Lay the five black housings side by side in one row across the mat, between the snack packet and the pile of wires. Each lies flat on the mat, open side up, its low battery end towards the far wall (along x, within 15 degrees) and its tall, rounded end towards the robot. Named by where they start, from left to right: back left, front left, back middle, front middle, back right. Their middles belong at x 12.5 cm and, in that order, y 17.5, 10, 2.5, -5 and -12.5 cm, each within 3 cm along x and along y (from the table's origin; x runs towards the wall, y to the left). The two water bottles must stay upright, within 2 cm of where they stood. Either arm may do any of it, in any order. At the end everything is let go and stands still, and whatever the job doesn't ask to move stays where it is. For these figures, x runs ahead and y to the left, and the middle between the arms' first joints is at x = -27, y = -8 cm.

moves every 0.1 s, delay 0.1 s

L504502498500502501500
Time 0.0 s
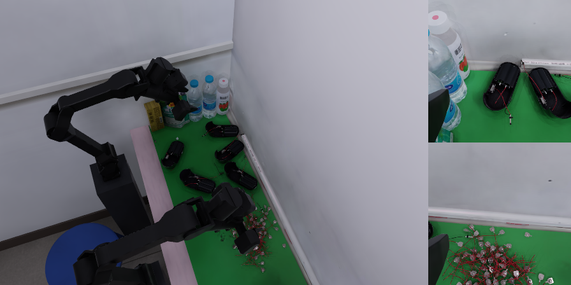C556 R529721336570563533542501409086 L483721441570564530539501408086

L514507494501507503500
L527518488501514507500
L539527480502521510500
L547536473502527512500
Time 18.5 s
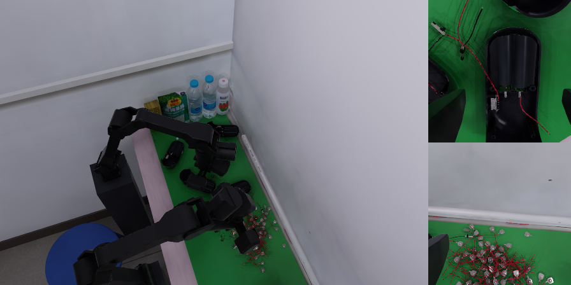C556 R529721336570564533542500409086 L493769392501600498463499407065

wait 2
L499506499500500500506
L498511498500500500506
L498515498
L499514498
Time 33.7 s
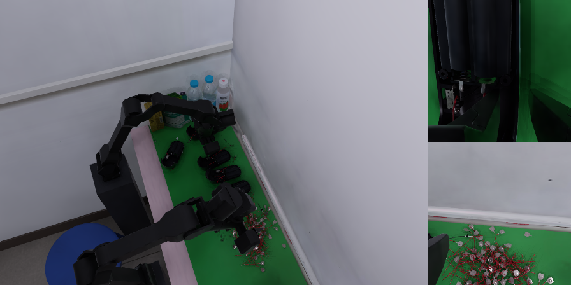C556 R529721336570564533542500409086 L490787446491595531537532413017

L500493499
L500488498
L500485497
L500485498
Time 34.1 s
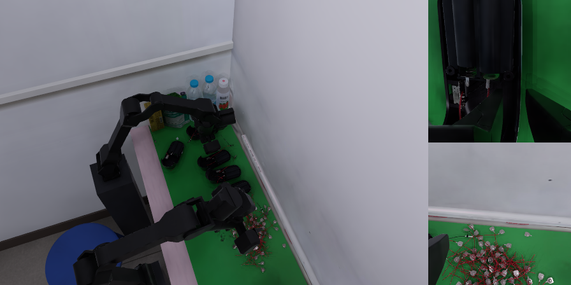C556 R529721336570564533542500409086 L490784446491595531536532413015

L500485498
L501486498
L501485498500500500540
L500485498500500500540
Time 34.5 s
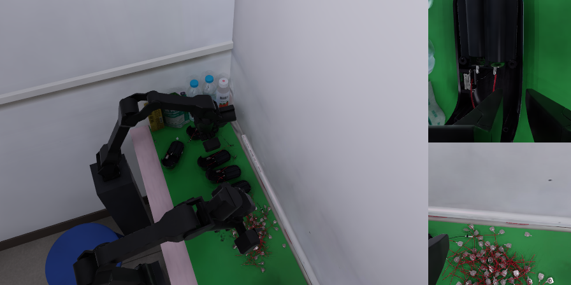C556 R529721336570564533542500409086 L490778445491595531536532413023

L500485498500500500534
L500485497500500500513
L500485497
L501485497
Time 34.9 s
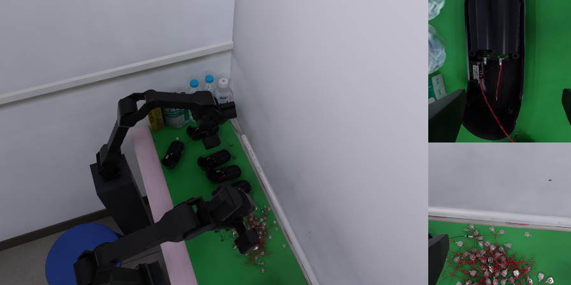C556 R529721336570564533542500409086 L490772444491595531536532412064

L501491499
L500496500
hold
hold
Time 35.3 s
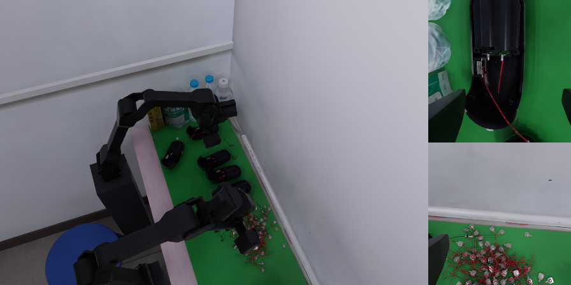C556 R529721336570564533542500409086 L490769444491595531536532412064

hold
L499500499500498499500
L493499496498494498500
L486498491496488495500
L480497487495482493500
L475497483493478492500
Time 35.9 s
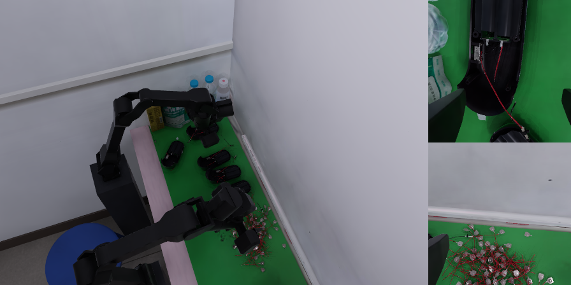C556 R529721336570564533542500409086 L487768442492596528544529415064

L470498481492475492500
L468500479491473492500
L468501478491472492500
L469502479492473493500
